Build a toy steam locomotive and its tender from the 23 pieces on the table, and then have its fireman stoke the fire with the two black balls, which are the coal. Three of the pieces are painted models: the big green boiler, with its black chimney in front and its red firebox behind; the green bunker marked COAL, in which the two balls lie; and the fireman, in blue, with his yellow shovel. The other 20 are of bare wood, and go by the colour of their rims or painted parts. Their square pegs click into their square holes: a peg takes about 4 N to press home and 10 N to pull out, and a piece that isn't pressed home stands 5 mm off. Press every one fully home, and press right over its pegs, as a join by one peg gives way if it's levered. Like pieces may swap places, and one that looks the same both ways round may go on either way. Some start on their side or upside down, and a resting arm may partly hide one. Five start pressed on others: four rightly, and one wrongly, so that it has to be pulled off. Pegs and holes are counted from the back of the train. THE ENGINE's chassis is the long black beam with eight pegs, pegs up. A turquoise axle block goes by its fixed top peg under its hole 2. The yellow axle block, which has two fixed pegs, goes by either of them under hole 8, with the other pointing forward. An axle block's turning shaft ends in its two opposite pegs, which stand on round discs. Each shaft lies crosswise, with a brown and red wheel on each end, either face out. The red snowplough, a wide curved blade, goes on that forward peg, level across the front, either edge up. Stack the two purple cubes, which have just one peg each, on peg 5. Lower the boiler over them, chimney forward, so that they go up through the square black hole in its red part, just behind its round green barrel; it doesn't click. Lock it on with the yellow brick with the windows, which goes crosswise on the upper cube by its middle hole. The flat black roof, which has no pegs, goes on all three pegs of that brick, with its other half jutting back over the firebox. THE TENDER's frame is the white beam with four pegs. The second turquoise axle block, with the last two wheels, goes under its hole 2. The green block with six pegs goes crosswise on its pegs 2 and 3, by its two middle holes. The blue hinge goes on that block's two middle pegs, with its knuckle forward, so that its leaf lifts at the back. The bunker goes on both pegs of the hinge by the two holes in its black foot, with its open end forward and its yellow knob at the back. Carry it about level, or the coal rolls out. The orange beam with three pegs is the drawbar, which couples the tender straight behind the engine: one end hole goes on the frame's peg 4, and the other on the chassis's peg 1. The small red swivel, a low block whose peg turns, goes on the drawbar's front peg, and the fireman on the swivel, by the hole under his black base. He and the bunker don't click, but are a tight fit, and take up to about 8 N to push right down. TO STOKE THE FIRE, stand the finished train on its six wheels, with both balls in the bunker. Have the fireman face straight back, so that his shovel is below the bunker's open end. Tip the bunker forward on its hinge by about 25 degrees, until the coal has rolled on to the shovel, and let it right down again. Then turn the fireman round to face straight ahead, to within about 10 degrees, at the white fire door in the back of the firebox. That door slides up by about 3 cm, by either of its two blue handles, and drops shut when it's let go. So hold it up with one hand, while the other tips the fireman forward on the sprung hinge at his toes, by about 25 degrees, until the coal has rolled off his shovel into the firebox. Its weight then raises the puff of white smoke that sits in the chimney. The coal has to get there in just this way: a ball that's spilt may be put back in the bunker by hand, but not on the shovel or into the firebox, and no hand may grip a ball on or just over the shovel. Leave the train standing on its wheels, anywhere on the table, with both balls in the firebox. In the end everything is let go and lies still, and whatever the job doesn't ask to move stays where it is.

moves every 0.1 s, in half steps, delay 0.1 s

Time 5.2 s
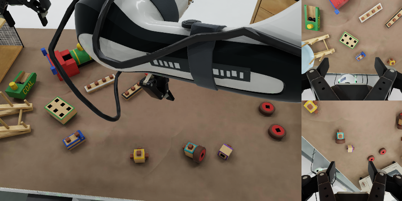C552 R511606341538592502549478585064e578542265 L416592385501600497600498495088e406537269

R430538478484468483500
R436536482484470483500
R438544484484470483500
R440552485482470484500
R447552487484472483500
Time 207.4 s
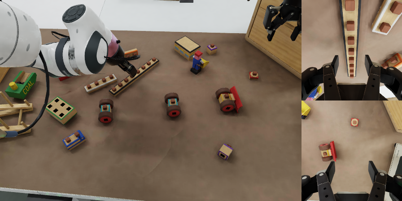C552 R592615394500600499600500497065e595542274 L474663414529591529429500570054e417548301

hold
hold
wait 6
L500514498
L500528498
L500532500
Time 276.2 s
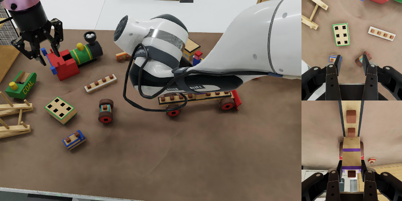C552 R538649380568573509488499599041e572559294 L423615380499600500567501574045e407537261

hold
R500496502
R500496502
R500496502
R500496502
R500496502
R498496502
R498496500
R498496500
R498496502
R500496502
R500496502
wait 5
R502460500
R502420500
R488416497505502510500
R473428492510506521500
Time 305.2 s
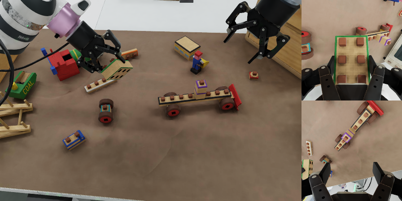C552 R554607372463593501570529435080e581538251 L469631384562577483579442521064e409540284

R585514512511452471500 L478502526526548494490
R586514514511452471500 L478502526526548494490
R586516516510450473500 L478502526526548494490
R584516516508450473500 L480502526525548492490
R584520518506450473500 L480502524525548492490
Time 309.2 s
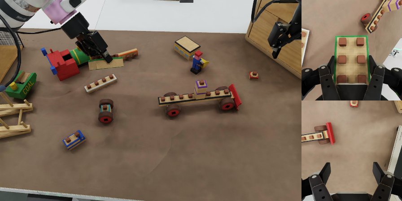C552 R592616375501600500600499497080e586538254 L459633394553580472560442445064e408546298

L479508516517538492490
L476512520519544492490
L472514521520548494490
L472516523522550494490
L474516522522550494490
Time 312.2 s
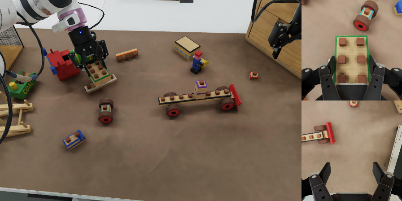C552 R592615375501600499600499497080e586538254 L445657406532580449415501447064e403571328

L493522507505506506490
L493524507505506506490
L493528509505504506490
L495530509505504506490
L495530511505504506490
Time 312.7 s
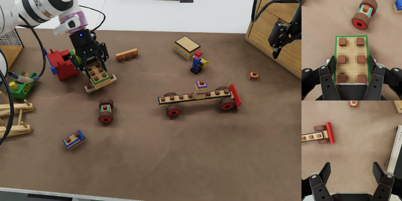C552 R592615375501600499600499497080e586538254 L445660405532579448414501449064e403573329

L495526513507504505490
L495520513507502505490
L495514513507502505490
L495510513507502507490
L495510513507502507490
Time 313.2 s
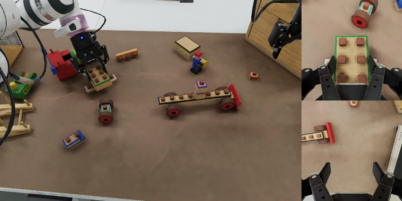C552 R592616375501600499600499497080e586538254 L445662405532579447414501449064e403574330

L495510513507502507490
L497508508507502505490
L499506506
hold
hold
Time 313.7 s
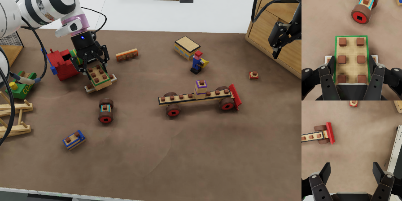C552 R592615375501600499600499497080e586538254 L444663407529581449413500450064e403574330

hold
hold
L500500496
L500500496
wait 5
L502494500
L504490500500498498490
L504490500
L504490500
L504490500
L504490500
L504492500
L504494500
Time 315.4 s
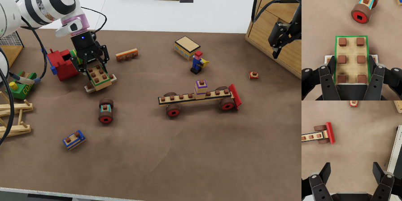C552 R592615375501600499600499497080e586538254 L444663407529581450413500450064e403574329

L504496498
L504498498
hold
hold
hold
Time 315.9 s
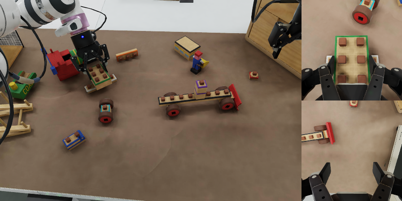C552 R592615375501600499600499497080e586538254 L445663407530581450414501449064e403573329

hold
hold
L498502498
hold
L498504500
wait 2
L500504500
L500504500
L500506500
L500506502
L500506502
L500506504
L500506504
L500508504
L500508504
L500510504
L501512506
L499510506
L499510508
L499508508
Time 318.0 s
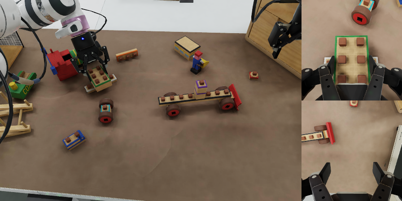C552 R592616375501600499600499497080e586538254 L444664406530581449414500449064e403573329

L501508508
L501508508
L501508508
L501508506
L500506504
L500506504
L500506504
L500506504
L500506504
L500506504
L500506504
L500506504
L500506504
L500506504
L500506502
hold
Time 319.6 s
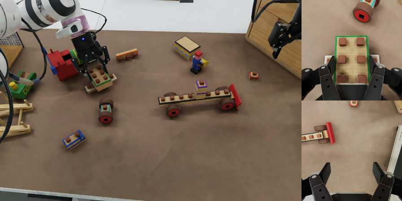C552 R592616375501600499600499497080e586538254 L445665407531581450414501449064e403574329

L498494496
L498494496
L496502496500504502490
L494512499
L492522501502504504490
L490532503505502506490
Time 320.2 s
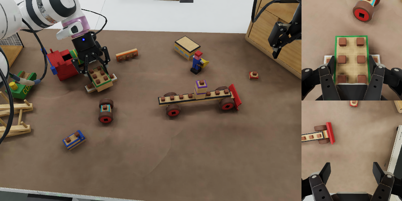C552 R592616375501600499600499497080e586538254 L445666407531581450414502450064e403574330

L489544507507502507490
L489554509509502507490
L489552509507502507490
L500500500500500500490
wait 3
L500500500500500500514
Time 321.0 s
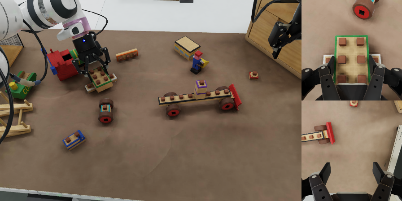C552 R592616375501600499600499497080e586538254 L445667408530582451413501450064e403574330

L500500500500500500514
L500500500500500500514
L498500500500500500508
L496498502
L496496502
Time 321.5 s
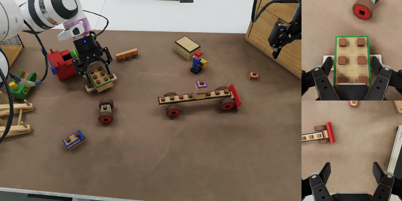C552 R592616375501600499600499497080e586538254 L445668408529582451413501451078e403574330

L496496502
L498496502
L500496502
hold
hold
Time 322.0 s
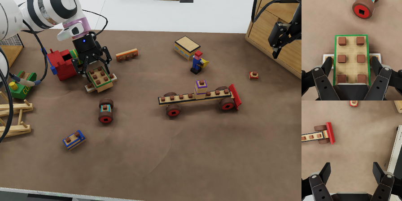C552 R592616375501600499600499497080e586538254 L445667408530582451413502450078e402574330

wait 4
L500460498
L500418498
L496402500501486508509
L488398499501470514509
L482414502502458520508
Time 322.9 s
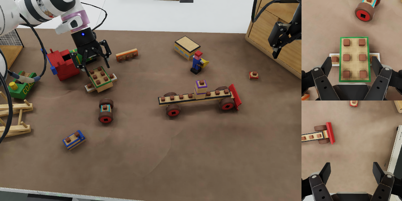C552 R592616375501600499600499497080e586538254 L445659410530584454414502449083e403572329

L480430500502452520500
L478448502502448518500
L477460508503446516500
L473468513503442514500
L469470517505442512500
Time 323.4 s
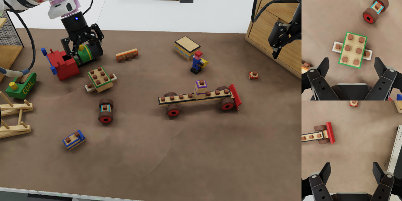C552 R592616375501600499600499497080e586538254 L441647415529589465431495428087e402565323

L468472521505440512500
L466474521505440510500
L466476523505440508500
L464480525505440506500
L464484527504440504500
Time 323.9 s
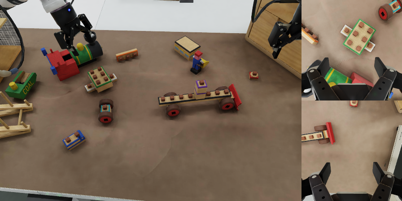C552 R592616375501600499600499497080e586538254 L434642423531593480459494409087e401560318

L464488527504440502500
L464490527504440500500
L466492527504440498500
L466494525504440496500
L468496523503438494500
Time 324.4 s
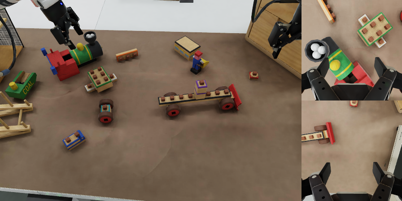C552 R592616375501600499600499497080e586538254 L426640431532595495491498400087e400557315

L470498519501438492500
L471498517501440490500
L475500512503440488500
L477502510503440488500
L480504504503440486500
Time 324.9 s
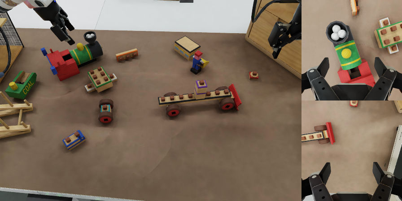C552 R592616375501600499600499497080e586538254 L421640438534594510524502403087e399556313

L484504499503440486500
L489512491501454488500
L493516485499468490500
L496520480497480492500
L496520482497486494500
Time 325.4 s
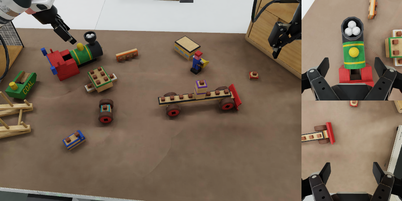C552 R592616375501600499600499497080e586538254 L418642441535591521547502412087e399553311

L497520484497488494500
L497518486499488494500
L497516488499490494500
L499512488499490494500
L499508488497492494500
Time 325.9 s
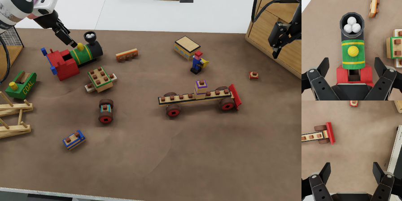C552 R592616375501600499600499497080e586538254 L418645440534591522549502413087e399553310

L499504490499492494500
L499502490500492496500
L499502490500492496500
L499502490498492496500
L499500490498494496500
L497498492498494496500
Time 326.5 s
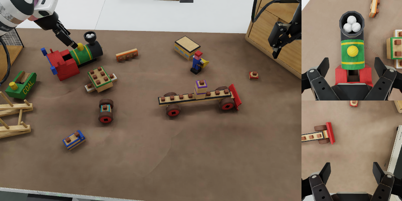C552 R592616375501600499600499497080e586538254 L418646440535591522551501414087e399553310

L497496494
L500498496
hold
hold
hold
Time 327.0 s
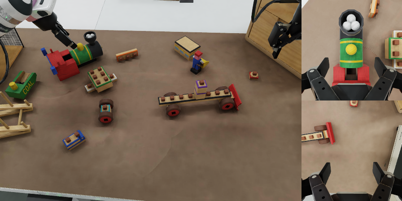C552 R592616375501600499600499497080e586538254 L418646439536591522553500415087e399553309

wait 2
L500518504502502502500
L501536506
L501554506
L503566508
L503572510
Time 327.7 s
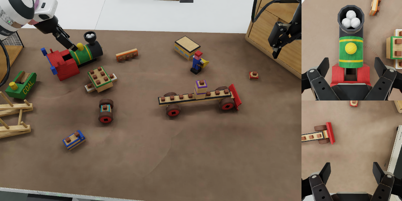C552 R592616375501600499600499497080e586538254 L418650438535591523554500416087e399553310

L505570510502506500500
L505552512502506500500
L505544512504506500500
L503536512504506500500
L505532510504508498500
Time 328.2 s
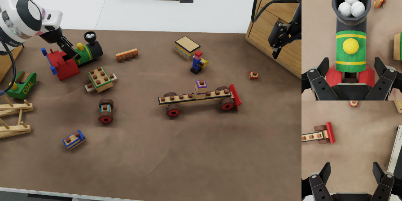C552 R592616375501600499600499497080e586538254 L417660438534591522555500416087e399556313

L505530508504508498500
L503528510504508498500
L503526510504506500500
L503524510502506500500
L503522510502506500500
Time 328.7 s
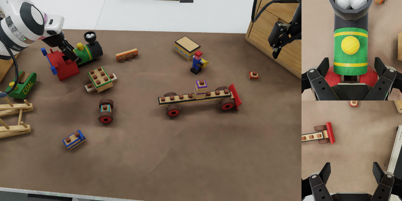C552 R592616375501600499600499497080e586538254 L418664438534591523554500416087e399557314

L503522510502506498500
L501520510502506500500
L501518510502506500500
L501514508502506500500
L499514508502506500500
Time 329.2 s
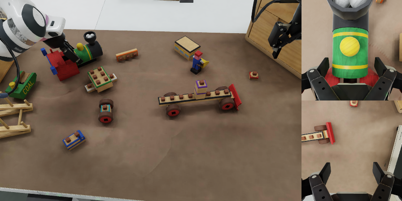C552 R592616375501600499600499497080e586538254 L418665438534591522554500416087e399557315

L499512508502506500500
L499512508502506498500
L499508508
L497504508
L497500506502502500460
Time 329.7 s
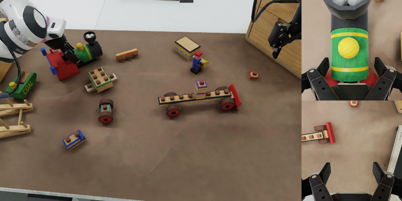C552 R592616375501600499600499497080e586538254 L418667439535591522552501415087e399558316

L497498506502500500460
L498496504500500500460
L500496502500500500460
L504498500500500500460
L504498500500500500460
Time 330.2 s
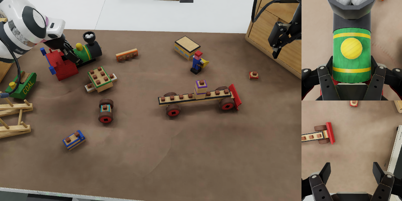C552 R592616375501600499600499497080e586538254 L418667440535591523552501415067e398559317

L504498500500500500460
L504498500
L504498500
L504498500
L504498500
L504498500
L504498500
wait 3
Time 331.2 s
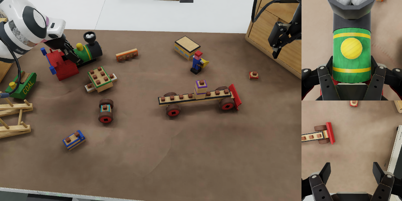C552 R592616375501600499600499497080e586538254 L418667440536591523552501414067e398558316

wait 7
L496498498
L496498498
L496498498
L498456498
L502414496
L527382483498504500490
L551362465496510500490
L581372444496514502490
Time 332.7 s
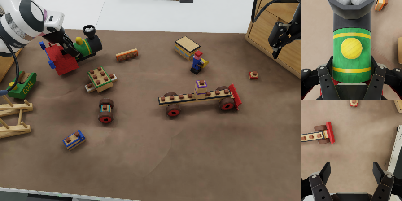C552 R592616375501600499600499497080e586538254 L420658441536590524551502414067e399556314

L602388432496514502490
L602420430494512503490
L592448427494510503490
L580464430494510505490
L549480443494506505490
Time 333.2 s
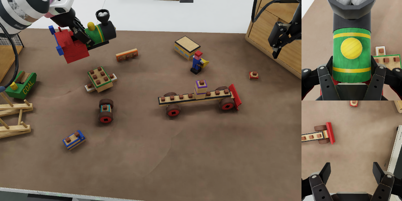C552 R592616375501600499600499497080e586538254 L439640434539589522544502410067e404549305

L547480445494506505490
L553480445494504505490
L565476440494506505490
L551480447496504504490
L553480447496504504490
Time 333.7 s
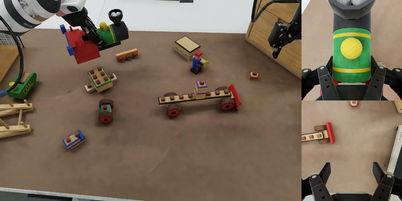C552 R592616375501600499600499497080e586538254 L452636428540589519540502408067e407547301

L555480445496504504490
L565478442496504504490
L550484451497504506490
L554484451499504506490
L556484451499504506490
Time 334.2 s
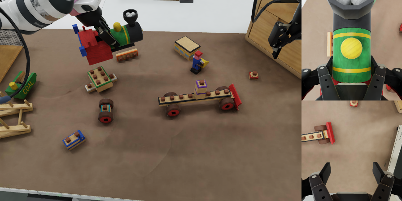C552 R592616375501600499600499497080e586538254 L465633421541590517536501407067e409545297

L565484448498504504490
L548488455
L552488455
L554488455501502506490
L566486454501504506490
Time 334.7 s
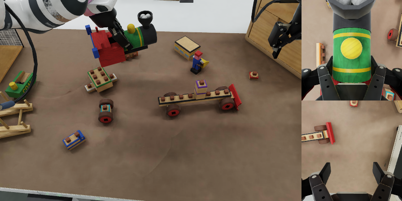C552 R592615375501600499600499497080e586538254 L477630415542590515533500406067e412544295

L551488461503502506490
L555488463502502504490
L557490463
L567490460502502504490
L551492469
